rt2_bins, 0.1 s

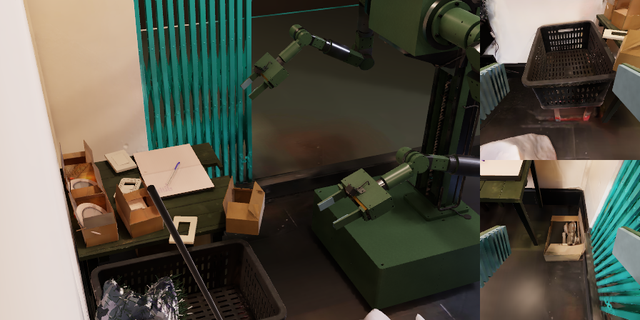R 479 -403 127, 78 -1 -62, -1 -100 1, 86. L 550 403 124, 93 1 -37, 0 -100 -3, 86. Base. Camera 1253 1611 1128, -30 -80 -52, -94 35 0

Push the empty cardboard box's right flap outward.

0 128 128 128 128 128 128 0 128 128 128 128 128 128 0 132 129 128
